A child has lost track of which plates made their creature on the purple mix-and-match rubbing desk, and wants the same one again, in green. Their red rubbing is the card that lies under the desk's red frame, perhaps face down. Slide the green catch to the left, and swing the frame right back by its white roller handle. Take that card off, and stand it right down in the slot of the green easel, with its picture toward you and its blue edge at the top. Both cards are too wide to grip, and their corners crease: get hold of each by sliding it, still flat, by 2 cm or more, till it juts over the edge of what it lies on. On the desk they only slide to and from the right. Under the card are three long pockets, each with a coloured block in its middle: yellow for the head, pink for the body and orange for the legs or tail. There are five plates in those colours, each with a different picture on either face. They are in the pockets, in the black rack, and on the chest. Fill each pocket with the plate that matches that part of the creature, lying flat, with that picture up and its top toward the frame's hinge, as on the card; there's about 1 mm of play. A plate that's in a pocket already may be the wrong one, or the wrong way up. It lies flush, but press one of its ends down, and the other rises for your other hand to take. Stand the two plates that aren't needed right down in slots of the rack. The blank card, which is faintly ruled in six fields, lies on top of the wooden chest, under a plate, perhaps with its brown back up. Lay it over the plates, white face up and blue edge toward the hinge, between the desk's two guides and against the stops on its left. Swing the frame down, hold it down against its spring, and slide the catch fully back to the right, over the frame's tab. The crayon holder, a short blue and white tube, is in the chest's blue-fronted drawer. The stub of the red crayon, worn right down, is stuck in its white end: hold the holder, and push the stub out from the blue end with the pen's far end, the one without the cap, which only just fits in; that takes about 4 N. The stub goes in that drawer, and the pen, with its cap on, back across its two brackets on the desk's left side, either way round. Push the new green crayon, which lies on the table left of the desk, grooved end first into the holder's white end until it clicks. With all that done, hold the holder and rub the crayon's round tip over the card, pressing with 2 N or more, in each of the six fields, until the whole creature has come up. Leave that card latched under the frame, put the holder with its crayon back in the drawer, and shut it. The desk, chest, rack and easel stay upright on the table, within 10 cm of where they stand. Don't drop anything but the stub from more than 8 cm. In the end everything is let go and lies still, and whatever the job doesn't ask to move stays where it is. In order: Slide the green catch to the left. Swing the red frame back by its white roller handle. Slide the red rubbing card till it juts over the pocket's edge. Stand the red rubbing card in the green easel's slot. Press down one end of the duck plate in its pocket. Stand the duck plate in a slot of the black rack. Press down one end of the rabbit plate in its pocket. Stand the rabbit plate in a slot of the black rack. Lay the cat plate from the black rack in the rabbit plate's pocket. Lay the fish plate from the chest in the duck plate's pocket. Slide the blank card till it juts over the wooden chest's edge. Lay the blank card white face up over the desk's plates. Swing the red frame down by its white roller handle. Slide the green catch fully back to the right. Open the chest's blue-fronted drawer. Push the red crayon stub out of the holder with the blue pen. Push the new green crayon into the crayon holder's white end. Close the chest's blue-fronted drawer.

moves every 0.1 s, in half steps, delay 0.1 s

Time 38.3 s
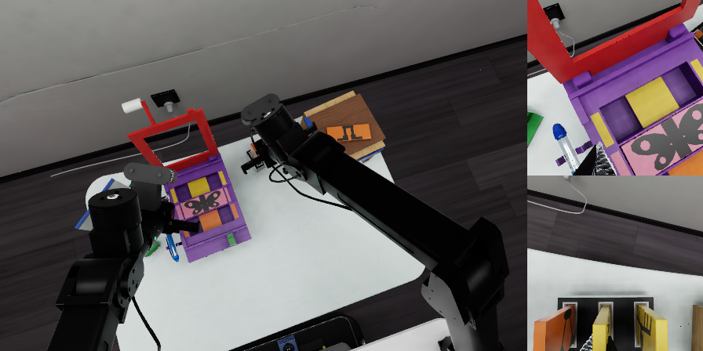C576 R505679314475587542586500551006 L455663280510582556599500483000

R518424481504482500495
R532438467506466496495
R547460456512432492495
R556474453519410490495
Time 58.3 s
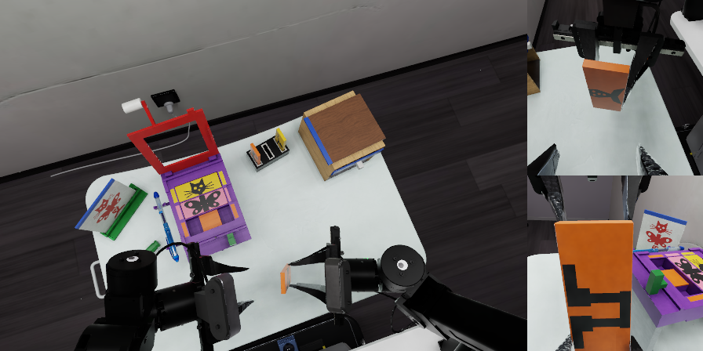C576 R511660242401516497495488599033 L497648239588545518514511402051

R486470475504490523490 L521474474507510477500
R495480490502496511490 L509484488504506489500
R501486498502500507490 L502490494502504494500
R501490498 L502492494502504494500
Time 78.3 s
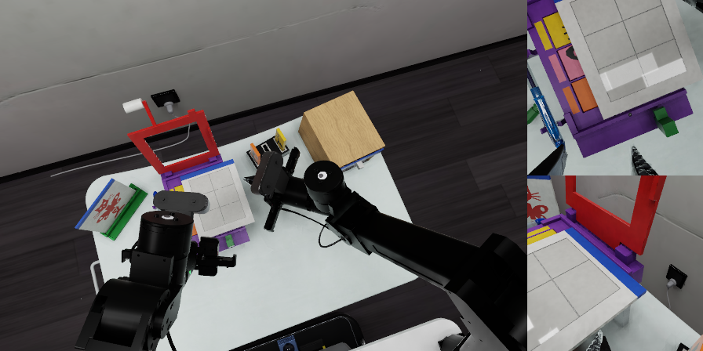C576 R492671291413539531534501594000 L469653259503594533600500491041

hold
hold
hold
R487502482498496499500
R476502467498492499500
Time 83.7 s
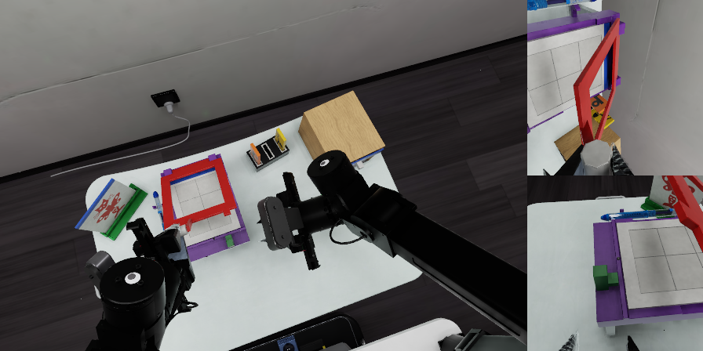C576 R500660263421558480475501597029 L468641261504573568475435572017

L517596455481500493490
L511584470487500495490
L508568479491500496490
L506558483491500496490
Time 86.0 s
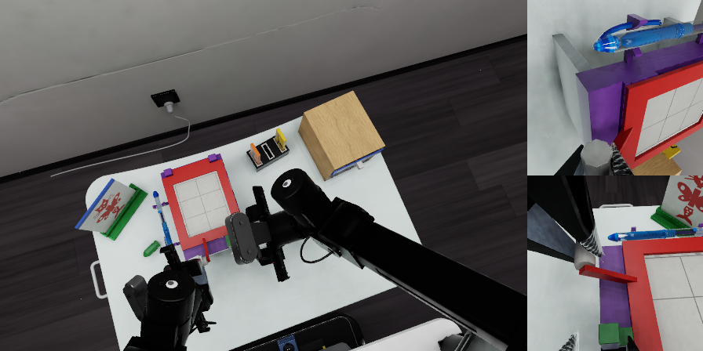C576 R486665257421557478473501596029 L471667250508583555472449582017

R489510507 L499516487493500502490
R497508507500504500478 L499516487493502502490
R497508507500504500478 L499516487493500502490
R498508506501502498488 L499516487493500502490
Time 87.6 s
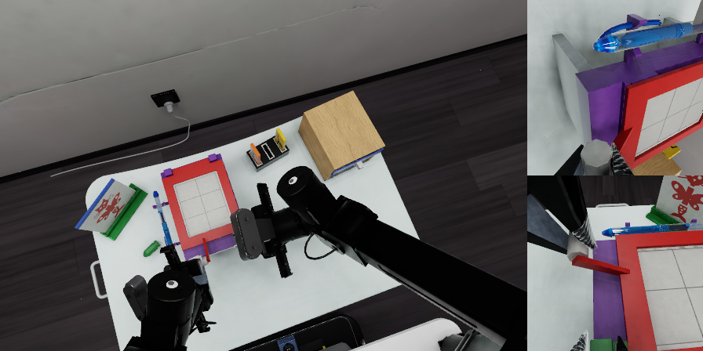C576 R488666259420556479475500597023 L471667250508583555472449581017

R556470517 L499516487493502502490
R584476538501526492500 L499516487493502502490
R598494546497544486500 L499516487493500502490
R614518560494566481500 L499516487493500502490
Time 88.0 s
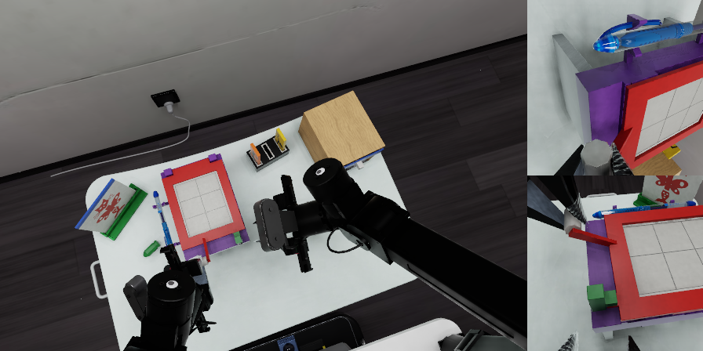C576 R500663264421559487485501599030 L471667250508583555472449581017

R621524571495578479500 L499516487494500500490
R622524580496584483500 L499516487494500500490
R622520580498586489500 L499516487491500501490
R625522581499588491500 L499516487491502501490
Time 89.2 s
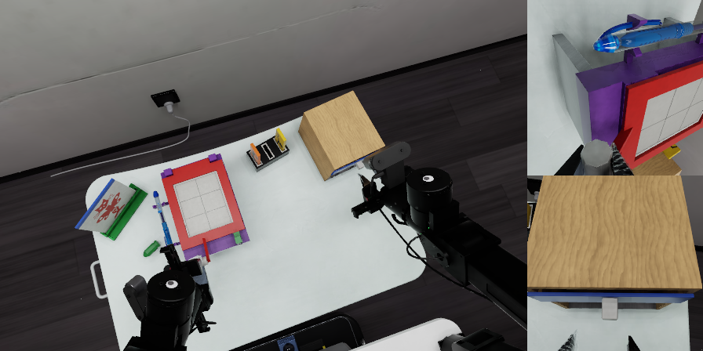C576 R557674295468571563590501544030 L471667250508583555472449582017

R504500506 L499516487493500502490
R502498505 L499516487493500502490
R502498505 L499516487493500502490
R502498505 L499516487493500502490
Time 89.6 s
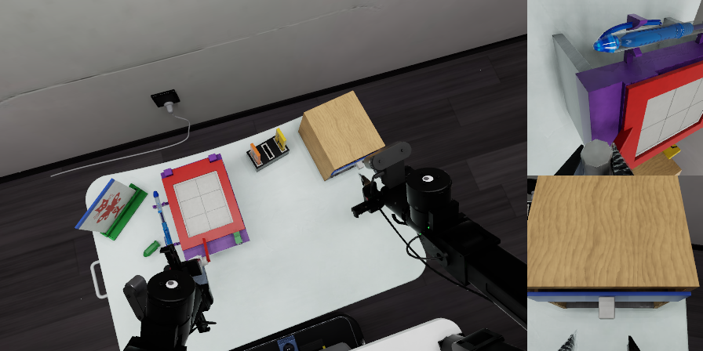C576 R557674296470571563590501543030 L471667250508583555472449582017

L499516487493500502490
L499516487493500502490
L499516487493500502490
L499516487493500502490
R494514515 L499516487493500502490
R488528527 L499516487493500502490
R487530529 L499516487493500502490
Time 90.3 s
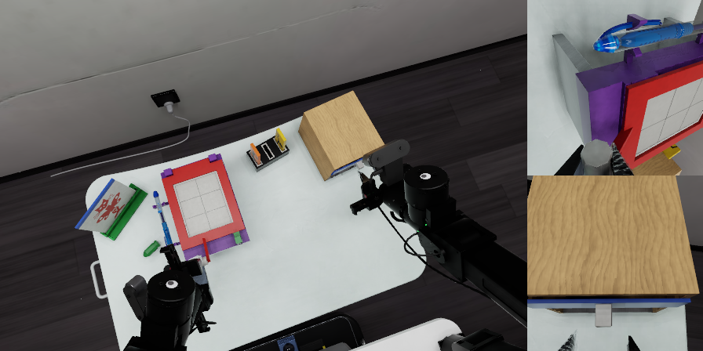C576 R557676298470571563591500542030 L471667250508583555472449582017

R488522526 L499516487493502502490
R492508516504500501477 L499516487493502502490
R497502507502500501477 L499516487493500502490
R499498502501500503487 L499516487493500502490
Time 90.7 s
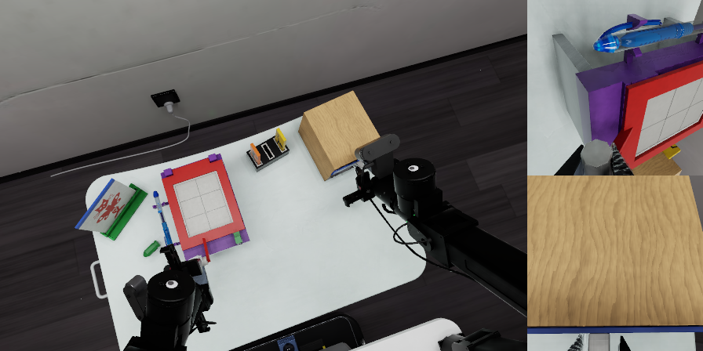C576 R555680301470571564591500542016 L471667250508583555472449582017

L499516487493500502490
R508500478 L499516487493500502490
R519502456 L499516487493500502490
R528502438 L499516487493500502523
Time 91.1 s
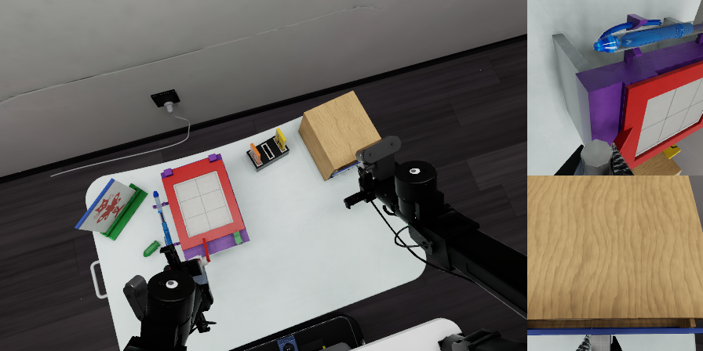C576 R556679299470571564591500542012 L471667250508583555472449582017

R530502432 L499516487493500502523
R530502432 L496484477496502500516
R528502438 L493442478504502500500
R521502455 L466412470511520511500
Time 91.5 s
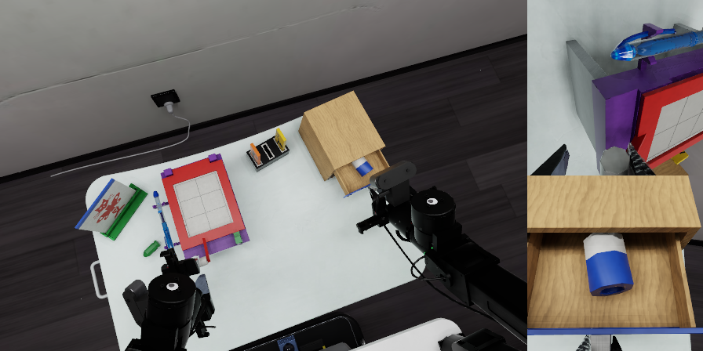C576 R561679287470570564591500542012 L471666247508585552472451583038

R515502467 L441402469518538522500
R507502481 L419412476522562538494
R504502491 L414428485526578550494
R501500496498498499520 L430470510527582559491
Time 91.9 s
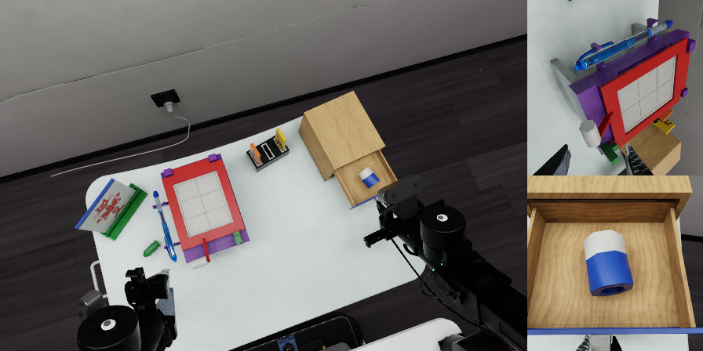C576 R564679282470570564591500542012 L458650242509580560500440580035

R501500496498498499520 L451502533529582560494
R503474493496498499516 L475548566531576561495
R502448490494498498500 L489574586532572561500
R493446512478500490510 L498580591531558554500
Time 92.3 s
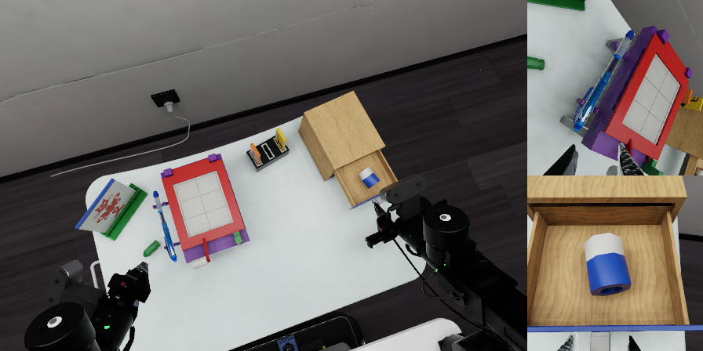C576 R564676282470570564591500542032 L448656249512575565554440559027

R484464530460500483509 L505568589531548548500
R486486527458500480510 L506544570526534533500
R493498512466500483506 L503524550521524525500
R501508496478500490500 L499502530514512514500
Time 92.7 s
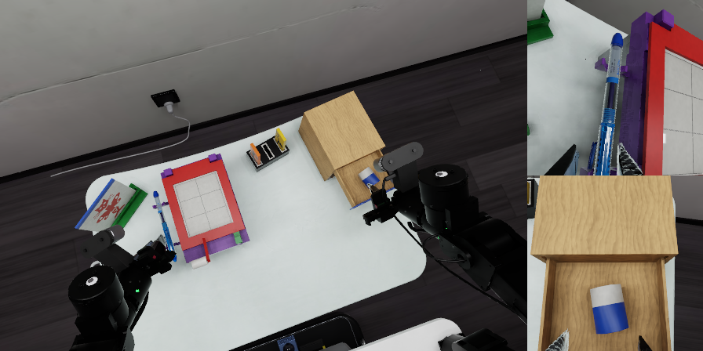C576 R561667289476582551591501542044 L449671261513569571580451533026

R505506493489500496500 L501492515511506506500
R505506493494500498500 L501490509507502503500
R501504496 L500492506
R501502496 L500492506
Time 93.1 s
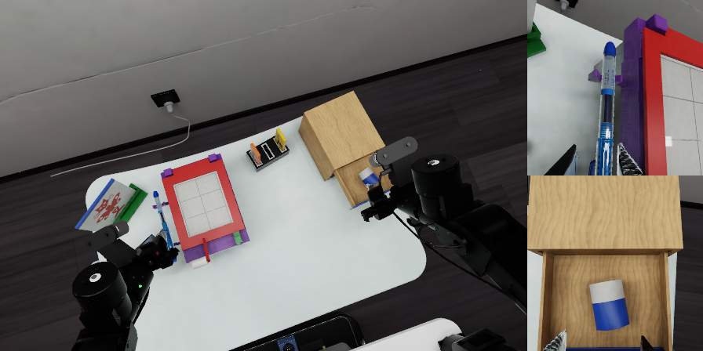C576 R561668289478586546591501542045 L449672263513567573583453529026

R501502496 L500492506
L500494504
L501496503
L501496503
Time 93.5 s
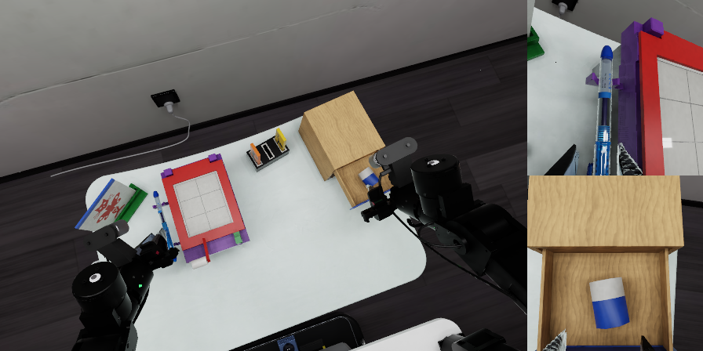C576 R561668288478586545591501542045 L449671264513566574584453528026

hold
hold
L504512518
L506526534
L506530536
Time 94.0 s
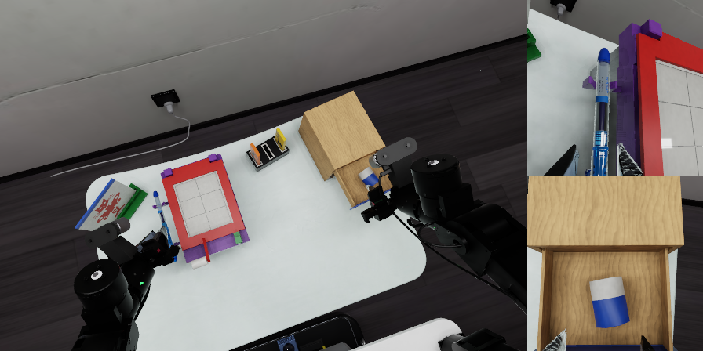C576 R561668288478587545591501542045 L450673266513566574584453527026

L504522529
L502508518
L499502508
R500522513500484500500 L499498504500500500473
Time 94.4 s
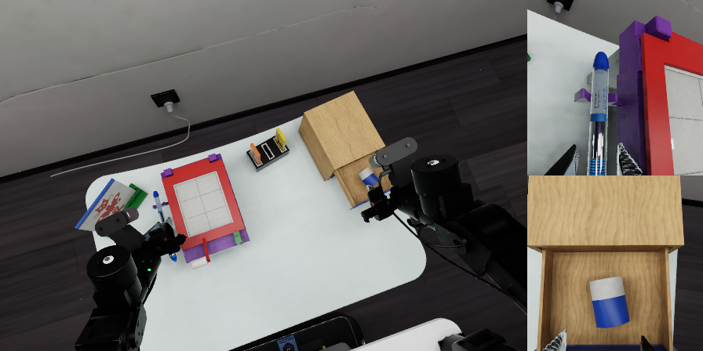C576 R561668288478587545591501542045 L451677270513566574584453527026

R500542523501468498500 L499500504498500499473
R492548527502470501500 L497502501498500499487
R485544524504478501500 L498504499498500499487
R484536520504488501500 L495476496498500499487
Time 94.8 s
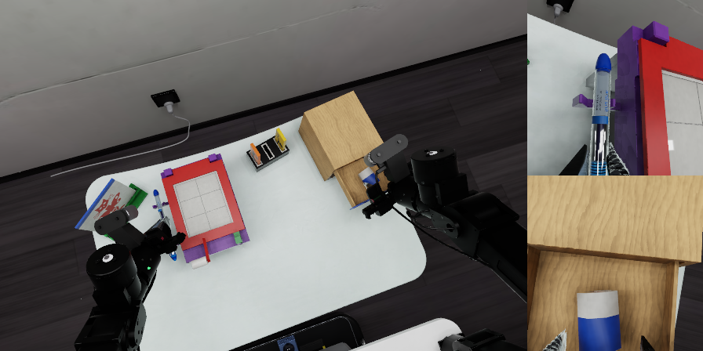C576 R561676292474587541585501553045 L450676271513566574584453527013

R485530516502494501500 L492448493
R490516509 L507418477505500491490
R494506504 L520408463509502482490
R496498505503500503472 L552412436513504464490
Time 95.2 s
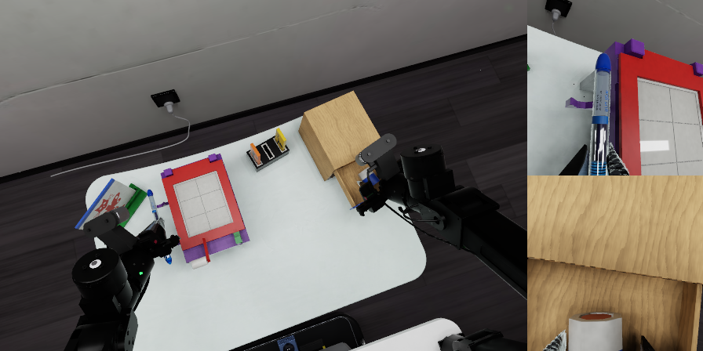C576 R560681294473587540583500556045 L451665268515564575583451526013

R497498503503500503472 L575416419516504451490
R496500500501498503483 L604426424517506442490
R496500499499498502491 L625432440520510437490
R497478497499500502491 L640452457514512435490
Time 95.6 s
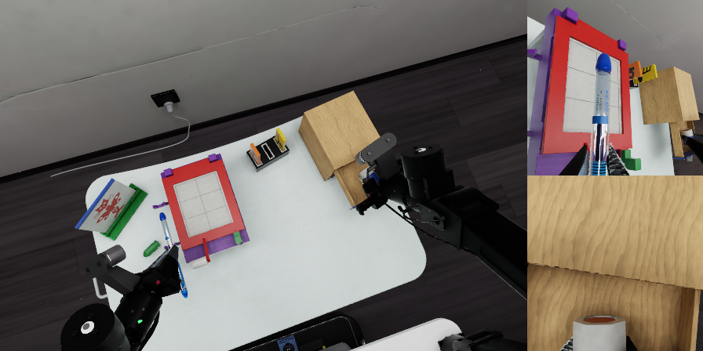C576 R559681295472587541583501556027 L465651255533549581566427518013

R500456496500500500491 L644464471509512435490
R512442496499504502490 L646480487505512440490
R524442498497510503490 L643490500503510441490
R554456503487530506490 L642502509501510445490
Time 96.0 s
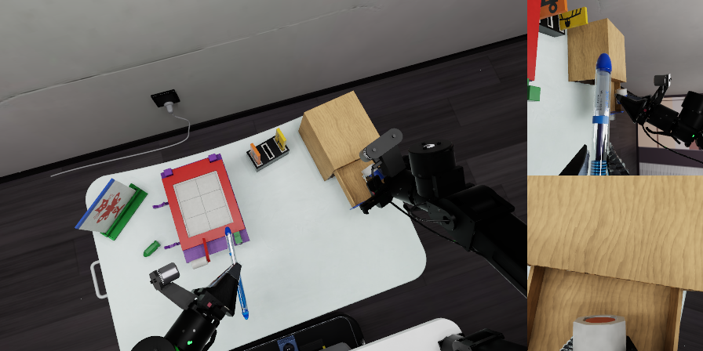C576 R560673294471586541583501555027 L494648249556530577536407510013

R579462511479548509490 L642504515501512447490
R564478505477560511490 L640506521499512451490
R534490496478562513490 L638506524501512453490
R486512480478562513490 L637514528498514454490
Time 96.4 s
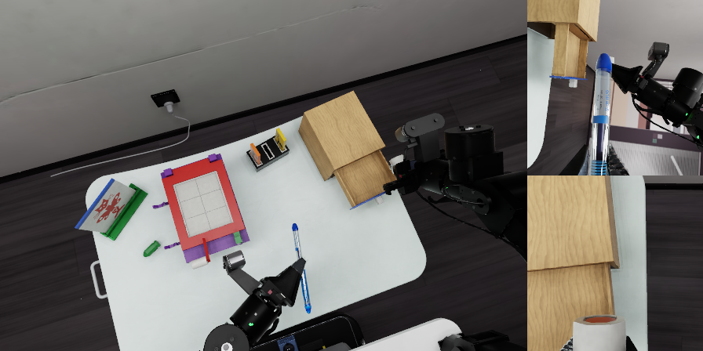C576 R571667296479589540595510529027 L522653251569514571509401511013

R459524474481566512490 L634520529497516458490
R452526473486552510490 L631522528494516459490
R468522482490538505490 L629526525493516461490
R491512495496524500490 L602522536495512468490
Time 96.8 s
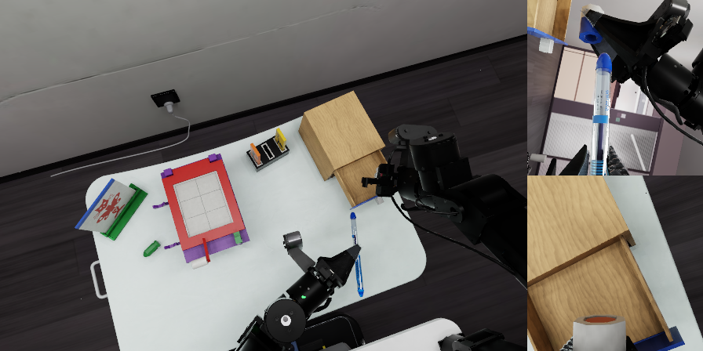C576 R563670291484592535598518496027 L549660257578498563486402515013

R502504501500512500490 L575518545496508477490
R506498502 L536506552499504487490
R506498502 L517504547498504495490
R504498501 L502504529
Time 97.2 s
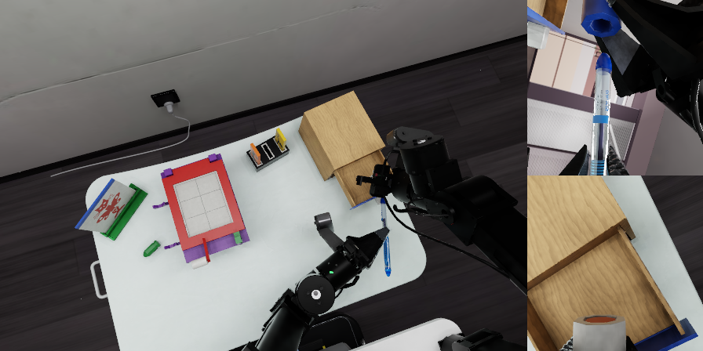C576 R562672291486593535598519489027 L562664266579490560474405518013

R504498501 L501502509
R504498501 L503500497
L503498497
L503498497
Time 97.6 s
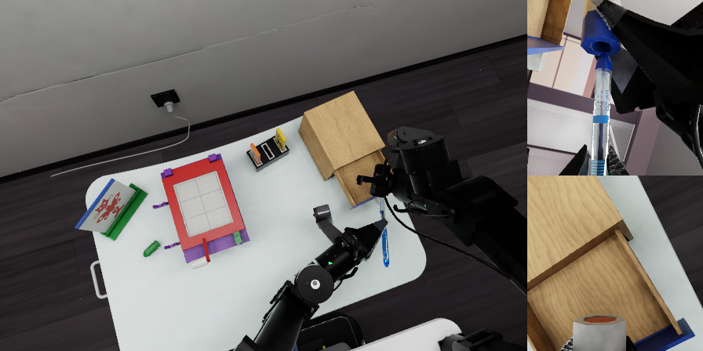C576 R563672291487593535598518488027 L561665268579491560475405519013

L503498497
hold
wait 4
L503500510
L506502519497500503490
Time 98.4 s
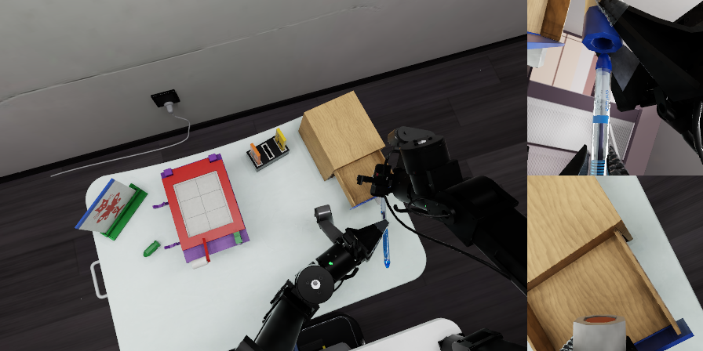C576 R563671291487593536598518488027 L562664268580490559474405519013

L502506522
L500510523
L498510523
L497508518
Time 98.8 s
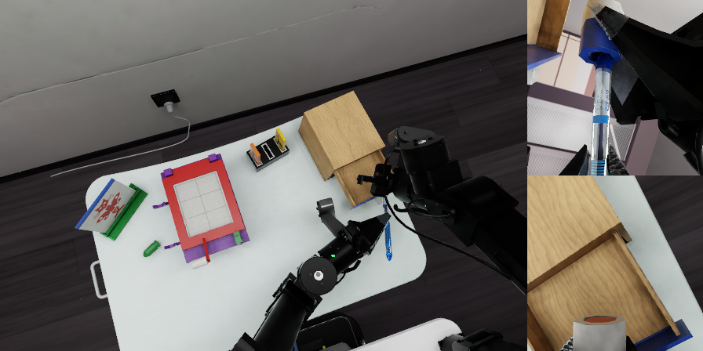C576 R563671291488592536598518488027 L563665272580492559475405520013

L495504513501502520490
L493504508502506539490
L497498507501502513490
L499496508498494478490
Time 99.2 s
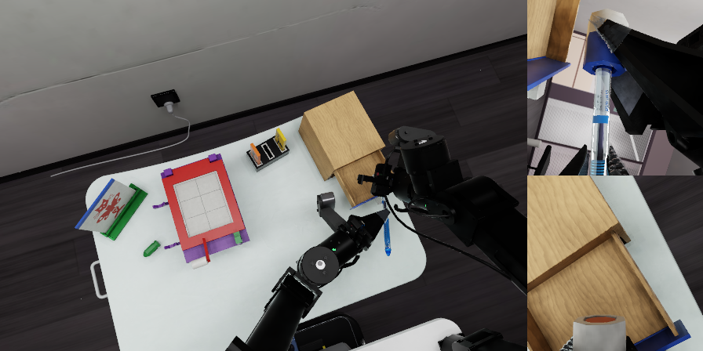C576 R563671291488592536598518488027 L563666273582501557486403521013

L500500504496490454490
L501500503494488447490
R494500498 L497502501497496484490
L493504502500504523490
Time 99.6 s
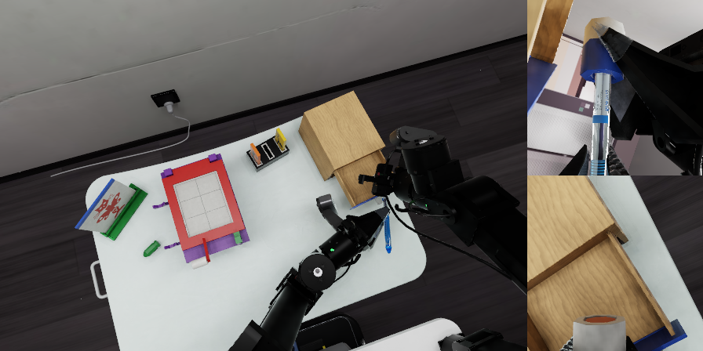C576 R564672291488593536598517487027 L563666274577483561464409520013

R497498503 L497504503499506530490
R500498504 L498502506501502515490
R502500501499500497490 L500502506
R501502496 L496502511500498504490
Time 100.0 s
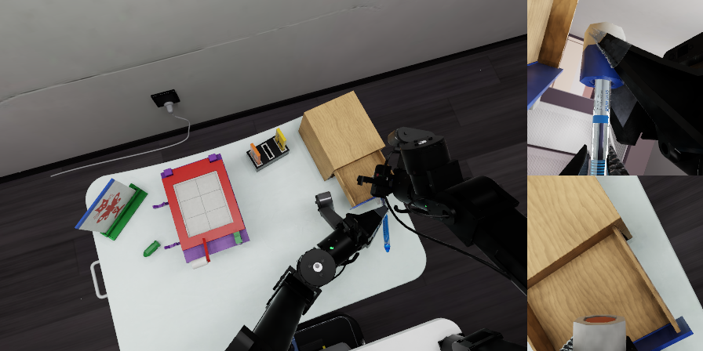C576 R563672291487593535598518488027 L563666275580491560474406521013

R501504492496500499490 L495504513499496504490
R502508488494500500490 L493506512
R502510484492498499490 L490506515499494502490
R501512479490498498490 L489508519499492502490
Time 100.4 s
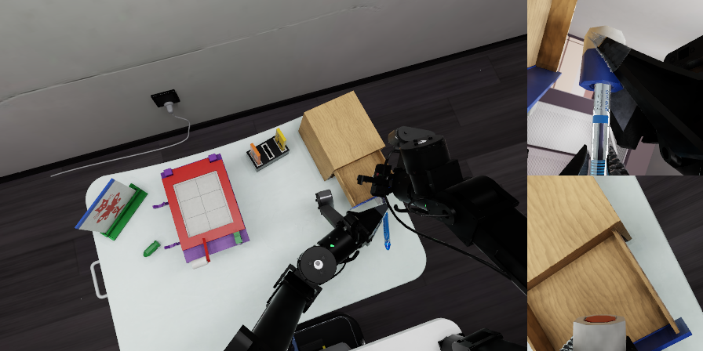C576 R563671291488593536598518488027 L563666276580492560475406521013

R501512479490498498490 L488508521499492502490
R500512478489498500490 L486508525499492504490
R498510478489498502490 L488508527499492504490
R496512477489496502490 L488510527499492504490
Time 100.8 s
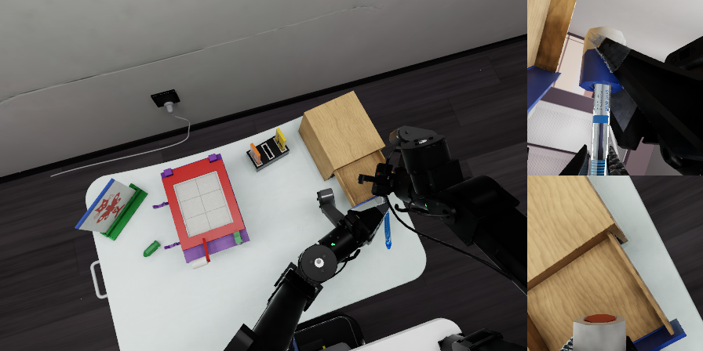C576 R564671291489593536598516487027 L564666276580492559475405521013

R492512476489496502490 L488510527497492501490
R488512474488494504490 L488510527497492503490
R497510484491498501490 L488506521499492502490
R505508491 L492504514500494500490
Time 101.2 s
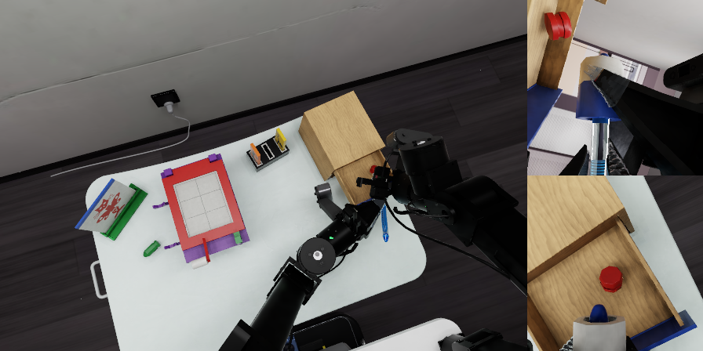C576 R562672289486594532598519489027 L563667280579493561476405521013

R507502503501502496490 L495498507502498501490
R507496511505502498490 L499494502
R506492519510502497490 L501492496503502499490
R504490523511502498490 L505490493503504499490
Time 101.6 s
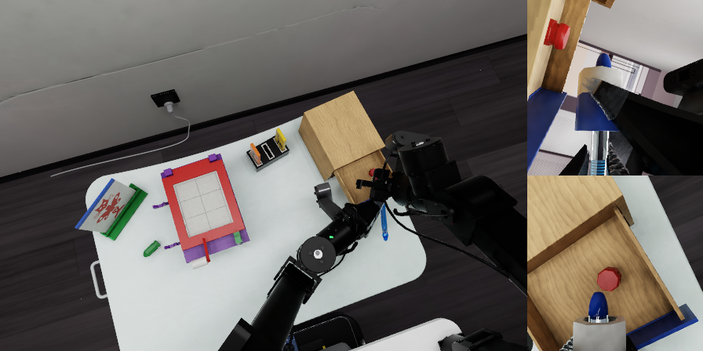C576 R562673288486594531598518488027 L563668280579494561476405522013

R505490521511502498490 L504490495
R504492518509502499490 L501492496
R503492516507502498490 L501492496
R501492513506502500490 L501492498
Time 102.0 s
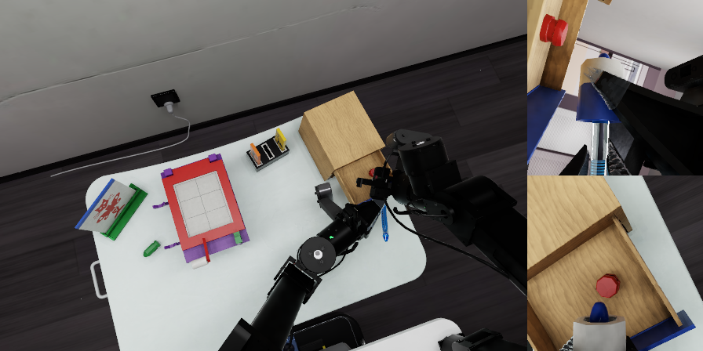C576 R563672289487594533598518488027 L563668280580493560476405522013

R501492513506502500490 L501494498
R501492513506502500490 L501492498
R501492513506502500490 L501494498
R501494509 L501496498
R500496506
R500496504
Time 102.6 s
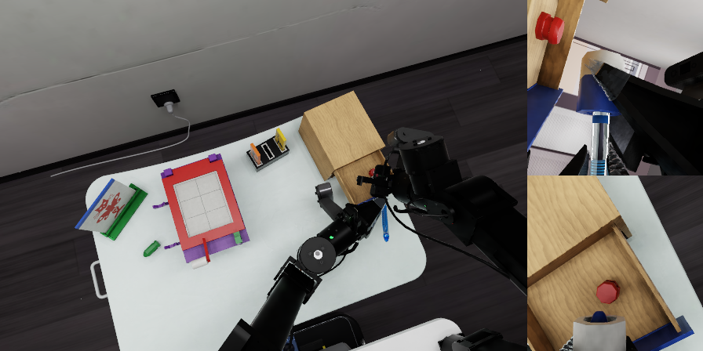C576 R563672291487593535598518488027 L563667280580493560476405521013

hold
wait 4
L501498485
L502496473
L498494461
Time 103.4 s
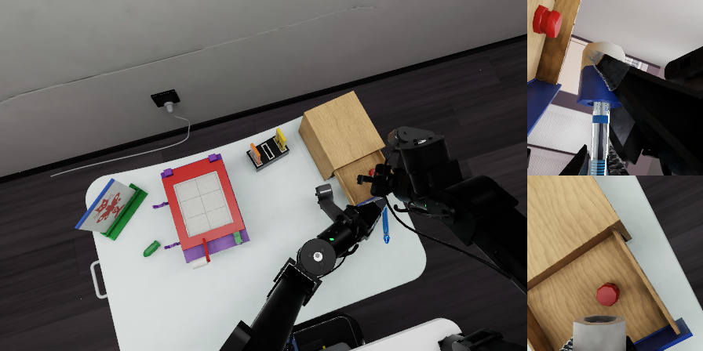C576 R563672291488593535598518488027 L563666278580493559476405521013

L496494454
L493492444
L491490439
R498502495 L467474447503492503490
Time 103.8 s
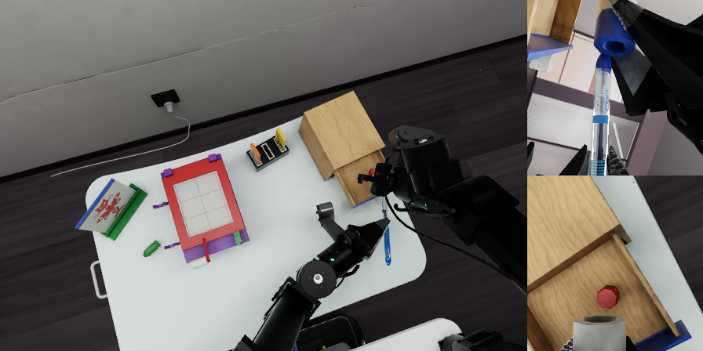C576 R563671292487592536598518488027 L563666267582494558477405523013

R500504496 L443458457507488509490
R501504496 L410442466511482517490
R501504496 L389436465511480523490
R501504496 L378438467510478530490
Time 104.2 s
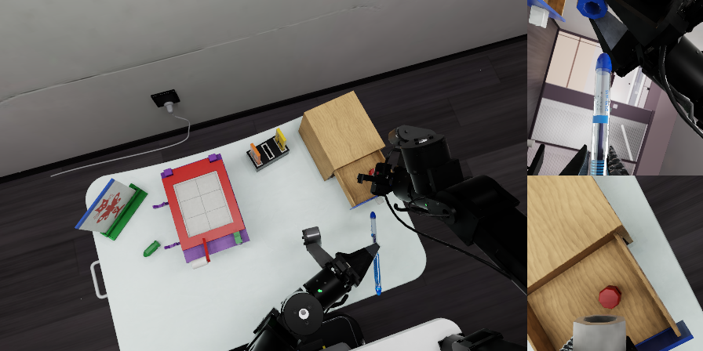C576 R563671292487592536598519488027 L552657256579499561484403519013

R501504496 L377444464510478531490
R501504496 L376452466506478534490
R501502496 L373458467506478536490
L368466472503480542490
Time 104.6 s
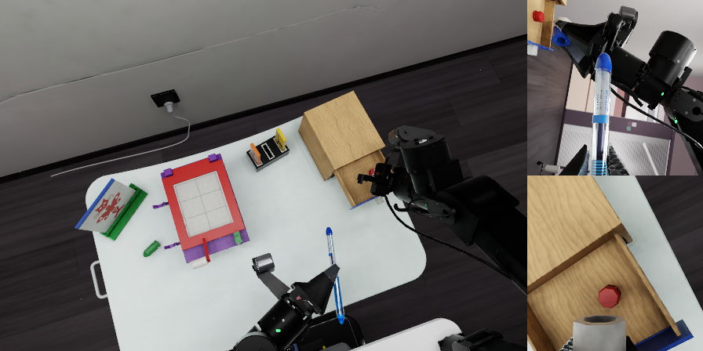C576 R563671291487592536598518488027 L529643247572507569500401511013

L365474473502480546490
L362484480499480549490
L361496484495482552490
L357512493492484555490
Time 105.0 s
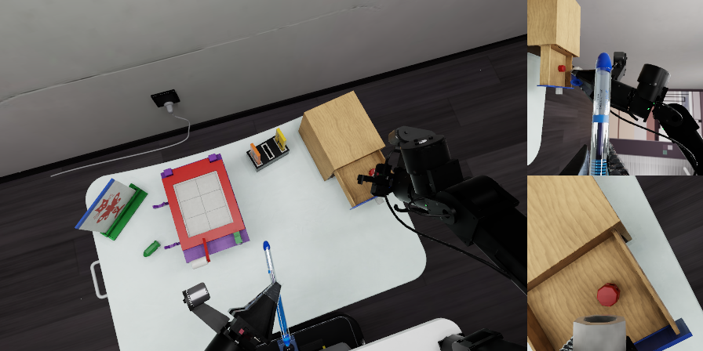C576 R563671291487593536598518488027 L503634242559520578523403508013

L356518503492486557490
L363536523489488558490
L368550538487490557490
L383570556486494555490
